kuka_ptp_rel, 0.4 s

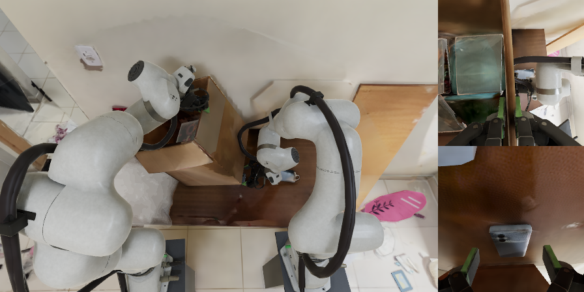R joints -2 48 15 -129 110 156 1, 397 -126 40, 12 57 -81, -98 21 1, 87. L joints -2 -12 -18 -136 -45 139 21, 493 46 496, 20 -52 -83, -20 -85 48, 15. Camera -136 18 1304, 50 -2 -87, -7 -100 -2

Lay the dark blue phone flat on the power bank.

R: PTP_REL {A1 -0.31, A2 0.18, A3 0.36, A4 0.17, A5 -0.02, A6 0.29, A7 -0.12}
R: GRIP(87.3)
L: GRIP(0.2)
